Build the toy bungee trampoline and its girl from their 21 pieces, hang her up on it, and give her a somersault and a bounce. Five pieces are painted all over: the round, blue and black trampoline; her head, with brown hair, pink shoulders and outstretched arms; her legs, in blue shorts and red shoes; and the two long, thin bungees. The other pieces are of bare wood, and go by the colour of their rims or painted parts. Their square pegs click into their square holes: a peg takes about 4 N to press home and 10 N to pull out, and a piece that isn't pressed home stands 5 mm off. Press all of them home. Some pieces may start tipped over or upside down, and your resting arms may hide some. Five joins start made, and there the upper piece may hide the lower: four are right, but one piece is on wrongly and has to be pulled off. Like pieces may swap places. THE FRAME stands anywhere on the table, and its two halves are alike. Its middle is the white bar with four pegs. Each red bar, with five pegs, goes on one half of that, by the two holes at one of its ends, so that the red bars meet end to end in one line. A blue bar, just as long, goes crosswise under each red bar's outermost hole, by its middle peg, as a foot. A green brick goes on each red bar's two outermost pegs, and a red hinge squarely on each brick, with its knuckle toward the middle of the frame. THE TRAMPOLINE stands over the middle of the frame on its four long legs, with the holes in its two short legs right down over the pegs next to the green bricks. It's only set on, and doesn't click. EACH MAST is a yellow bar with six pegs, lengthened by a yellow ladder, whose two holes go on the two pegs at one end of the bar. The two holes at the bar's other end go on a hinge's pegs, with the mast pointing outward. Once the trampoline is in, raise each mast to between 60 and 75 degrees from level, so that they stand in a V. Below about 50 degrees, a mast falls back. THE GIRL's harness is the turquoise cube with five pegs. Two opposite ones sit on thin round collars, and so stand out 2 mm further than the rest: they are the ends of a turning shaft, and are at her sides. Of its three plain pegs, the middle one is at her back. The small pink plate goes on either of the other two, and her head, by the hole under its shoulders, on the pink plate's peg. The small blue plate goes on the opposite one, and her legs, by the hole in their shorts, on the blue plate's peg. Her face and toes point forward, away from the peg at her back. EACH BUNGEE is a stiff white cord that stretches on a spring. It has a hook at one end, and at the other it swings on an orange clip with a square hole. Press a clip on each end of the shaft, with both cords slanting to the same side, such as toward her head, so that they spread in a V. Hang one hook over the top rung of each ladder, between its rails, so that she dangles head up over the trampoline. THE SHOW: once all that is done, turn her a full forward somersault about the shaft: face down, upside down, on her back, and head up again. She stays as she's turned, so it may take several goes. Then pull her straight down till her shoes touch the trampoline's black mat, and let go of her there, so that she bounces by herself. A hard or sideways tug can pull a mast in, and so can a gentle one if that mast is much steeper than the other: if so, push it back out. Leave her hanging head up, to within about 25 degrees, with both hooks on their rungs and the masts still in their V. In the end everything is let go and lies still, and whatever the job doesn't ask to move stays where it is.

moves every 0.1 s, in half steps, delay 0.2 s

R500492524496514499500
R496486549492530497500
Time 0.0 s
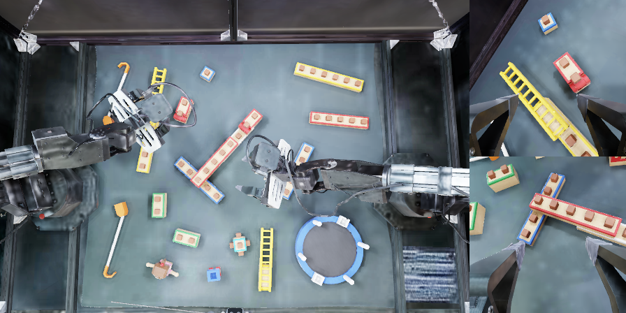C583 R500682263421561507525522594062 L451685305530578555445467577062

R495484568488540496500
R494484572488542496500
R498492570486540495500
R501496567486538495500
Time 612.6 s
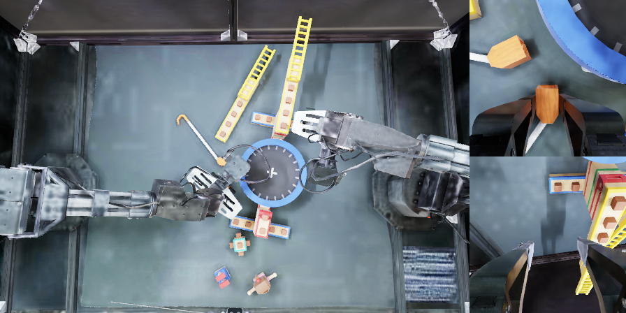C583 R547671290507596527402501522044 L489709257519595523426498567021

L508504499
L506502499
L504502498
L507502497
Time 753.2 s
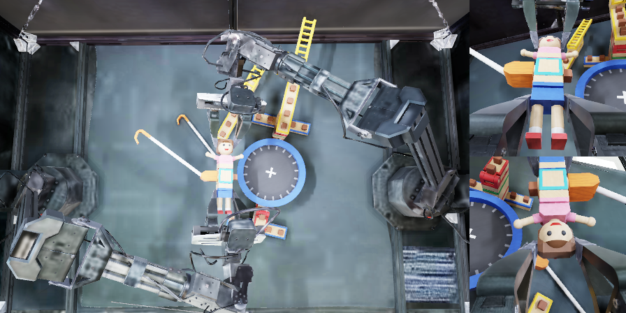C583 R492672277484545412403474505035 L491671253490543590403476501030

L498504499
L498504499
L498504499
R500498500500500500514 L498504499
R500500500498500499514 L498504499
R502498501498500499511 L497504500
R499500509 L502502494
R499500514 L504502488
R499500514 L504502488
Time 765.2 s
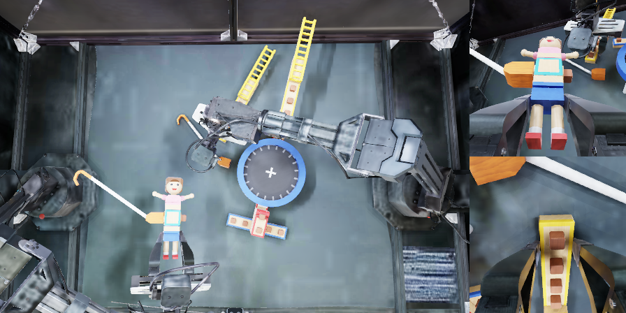C583 R491710294500600501413500550031 L463664231490543590403475501030

R499500502500500500470
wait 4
R494456498502496501490
R488412496503492502490
R481374491507486507490
R473350486508482513490
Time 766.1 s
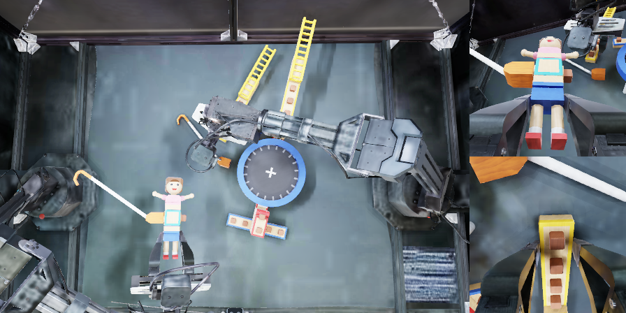C583 R491708294502600500413502549031 L463664231490543590403475501030

R474342474509480514490
R479344468511480515490
R487346461511484515490
R492346460510486517490
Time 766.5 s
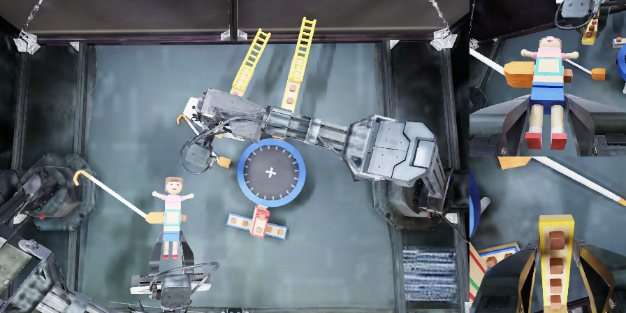C583 R489691293500600503410498544031 L463664231490543590403475501030

R500346456510488517490
R506348455510490517490
R513352448510494517490
R518354444509498519490
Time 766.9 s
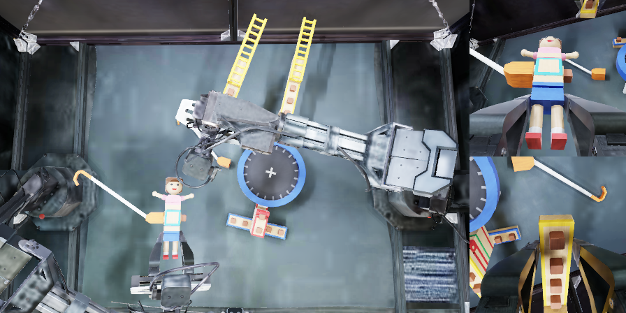C583 R488666287493599509408490537031 L463664231490543590403475501030

R528358441506504519490
R534360440505506521490
R541366441503512520490
R546370437502516521490
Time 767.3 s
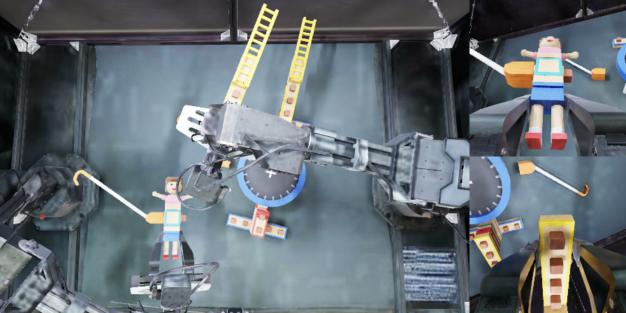C583 R491645279485598513409481537031 L463664231490543590403475501030

R554376436499522522490
R560380435495526524490
R560394437492530521490
R560406442489532519490
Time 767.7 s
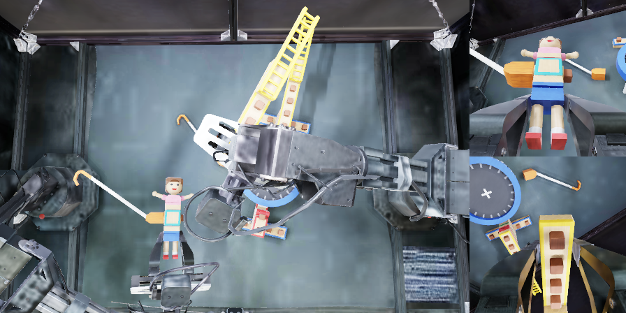C583 R499626269478596515417473549031 L463664231490543590403475501030

R555424448487534518490
R551434453485536517490
R546446457487536515490
R542454459485534514490
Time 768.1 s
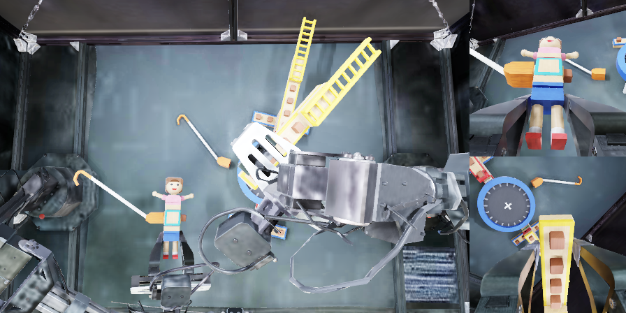C583 R508612260472595514433470568031 L463664231490543590403475501030

R537462463486534512490
R534468467485536511490
R531474468484536508490
R530478470484536508490
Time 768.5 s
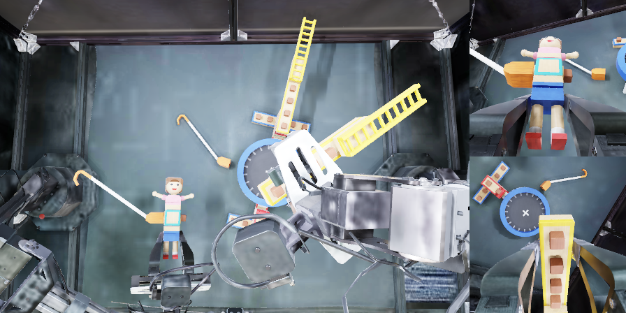C583 R514606254469594513454473585031 L463664231490543590403475501030

R524484470484534508490
R521486471485534507490
R517494473485536504490
R514498473485536504490
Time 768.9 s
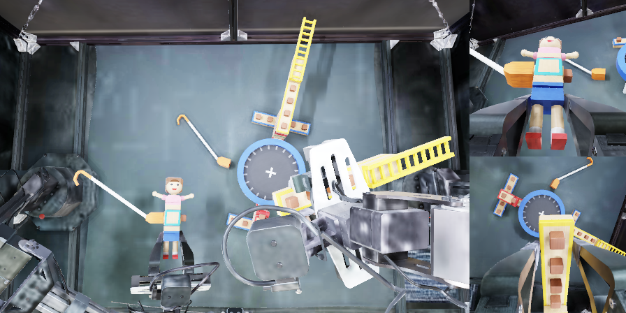C583 R518603250468594511478481596031 L463664231490543590403475501030

R513500475485536504490
R510502475485534504490
R506506478484536501490
R504508478484536501490
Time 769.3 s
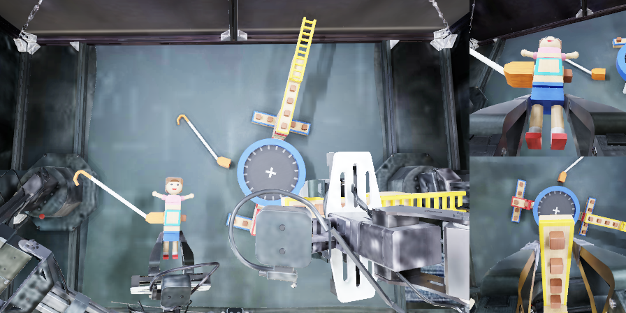C583 R520603246469595510503490599031 L463664231490543590403475501030

R502512477484536501490
R500514476487534501490
R499516477487534501490
R499518477487536501490
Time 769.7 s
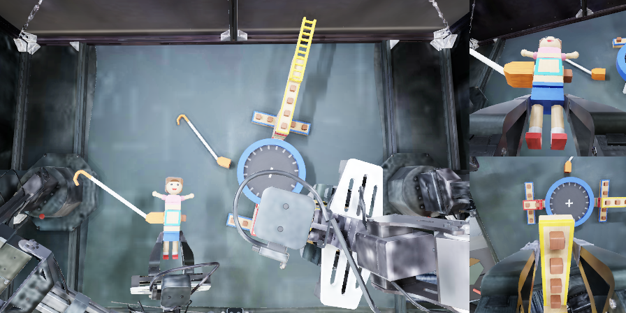C583 R521605244471595508526499597031 L463664231490543590403475501030

R496522478487536501490
R494524478487536498490
R494526478487536498490
R492530480490536497490
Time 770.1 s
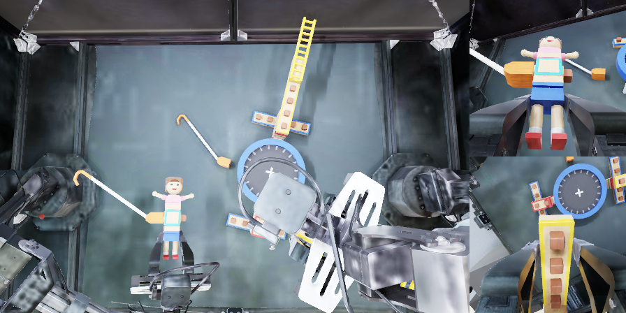C583 R520610240474596507552508585031 L463664231490543590403475501030

R490536480490536497490
R488538479490536497490
R487542481491536496490
R487544481491536496490
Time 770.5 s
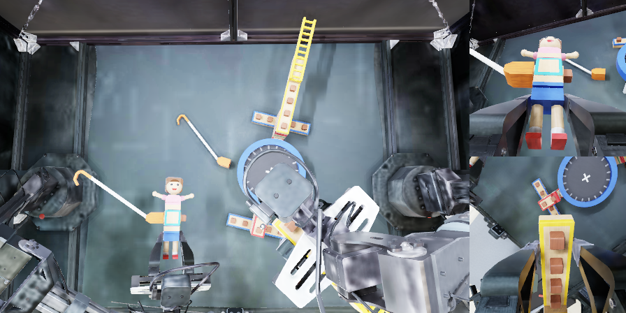C583 R519615238478597506572512569031 L463664231490543590403475501030

R487550481491536496490
R484556481490536493490
R483560483492538494490
R482566484493538493490
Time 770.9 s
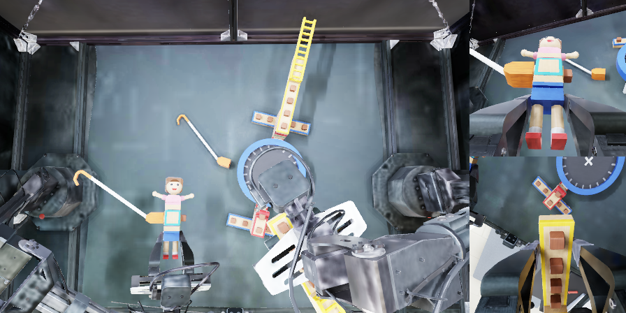C583 R517622236481598505585514550031 L463664231490543590403475501030

R483574485494536491490
R483580485493536490490
R485584487494536491490
R487586491494536491490
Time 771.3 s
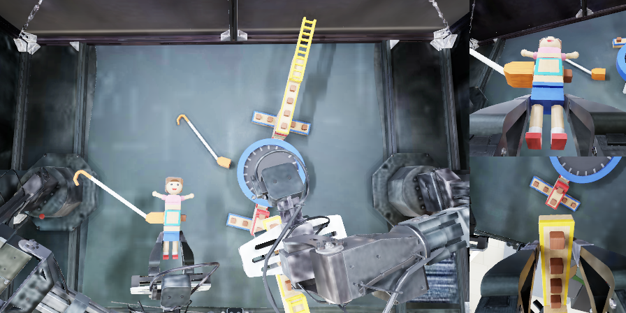C583 R514634234487599504597512523031 L463664231490543590403475501030

R492562494497524493490
R492564497497522493490
R494574498497524493490
R494574501499524492490
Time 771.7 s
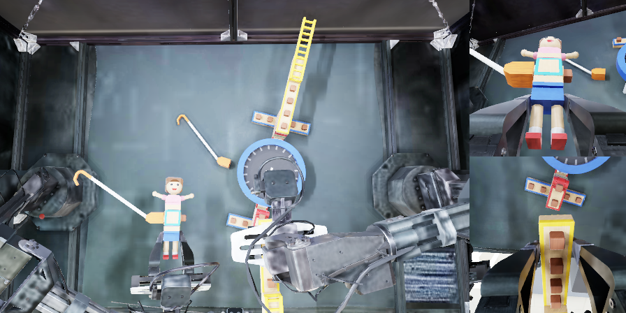C583 R512646232491600502600509502031 L463664231490543590403475501030

R496576502499522492490
R496582505499522492490
R498582506500520493490
R499560504499514494490
